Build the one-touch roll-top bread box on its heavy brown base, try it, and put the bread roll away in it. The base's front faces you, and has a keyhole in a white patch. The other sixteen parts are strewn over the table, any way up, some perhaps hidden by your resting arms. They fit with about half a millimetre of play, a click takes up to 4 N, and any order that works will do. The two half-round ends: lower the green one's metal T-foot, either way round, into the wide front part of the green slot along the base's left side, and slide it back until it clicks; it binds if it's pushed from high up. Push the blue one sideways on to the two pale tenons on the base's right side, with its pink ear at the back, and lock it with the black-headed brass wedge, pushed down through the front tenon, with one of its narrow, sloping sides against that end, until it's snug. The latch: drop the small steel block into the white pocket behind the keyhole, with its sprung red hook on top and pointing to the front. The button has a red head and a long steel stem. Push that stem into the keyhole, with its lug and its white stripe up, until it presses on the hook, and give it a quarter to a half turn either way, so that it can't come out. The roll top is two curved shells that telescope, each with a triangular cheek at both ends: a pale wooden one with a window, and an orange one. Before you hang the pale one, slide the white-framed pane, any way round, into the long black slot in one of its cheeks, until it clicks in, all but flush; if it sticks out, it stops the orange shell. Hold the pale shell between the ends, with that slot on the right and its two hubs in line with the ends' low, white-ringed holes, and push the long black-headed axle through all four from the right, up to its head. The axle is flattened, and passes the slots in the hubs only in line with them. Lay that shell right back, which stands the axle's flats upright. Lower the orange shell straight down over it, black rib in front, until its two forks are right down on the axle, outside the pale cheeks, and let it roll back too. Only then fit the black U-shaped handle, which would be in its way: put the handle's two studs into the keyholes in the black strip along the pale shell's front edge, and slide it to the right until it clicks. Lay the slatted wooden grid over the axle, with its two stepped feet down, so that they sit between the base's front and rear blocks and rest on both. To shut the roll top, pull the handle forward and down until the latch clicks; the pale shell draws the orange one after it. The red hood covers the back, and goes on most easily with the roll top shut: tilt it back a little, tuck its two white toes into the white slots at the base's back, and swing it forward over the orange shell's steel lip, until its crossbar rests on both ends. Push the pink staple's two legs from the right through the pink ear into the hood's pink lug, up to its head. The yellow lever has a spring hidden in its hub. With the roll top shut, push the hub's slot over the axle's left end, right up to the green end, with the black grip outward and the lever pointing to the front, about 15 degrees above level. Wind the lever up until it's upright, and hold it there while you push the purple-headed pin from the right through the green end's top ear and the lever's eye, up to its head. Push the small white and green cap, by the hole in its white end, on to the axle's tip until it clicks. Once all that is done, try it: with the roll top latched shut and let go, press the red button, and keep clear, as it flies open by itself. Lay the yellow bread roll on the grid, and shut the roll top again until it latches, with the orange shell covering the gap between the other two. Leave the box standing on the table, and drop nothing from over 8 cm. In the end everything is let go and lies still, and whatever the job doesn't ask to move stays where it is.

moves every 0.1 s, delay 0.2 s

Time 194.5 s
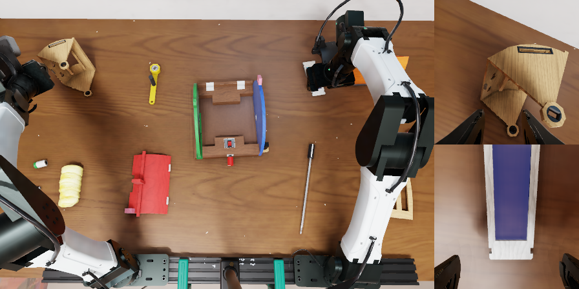C571 R576690359497599515599500516072 L390655352491559580593477527028

L497486489511530505500
L496483489514529505500
L495482489517528505500
L493484490519527505500
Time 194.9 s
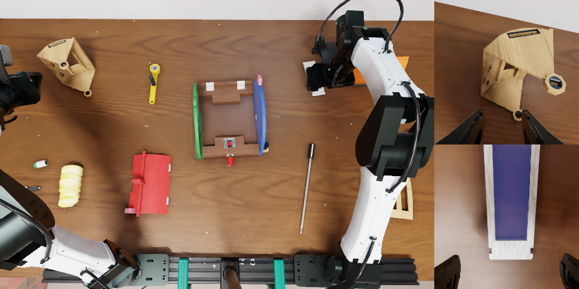C571 R576690359497599515599500516072 L388655347511556582598480501028

L491486491521526505500
L487499497523524505500
L484510503524522505500
L489520510519517503500
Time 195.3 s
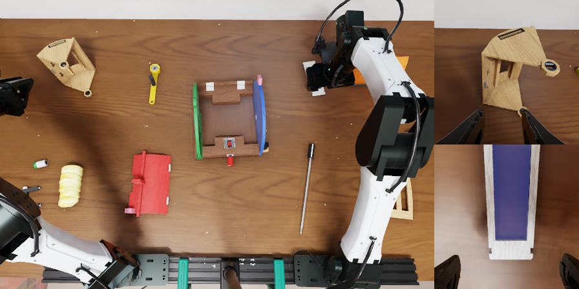C571 R576690359497599515599500516072 L384655344528544585596486476028

L495524513513513501500
L498522516510510500500
L498510512508507500500
L500514512505505499500
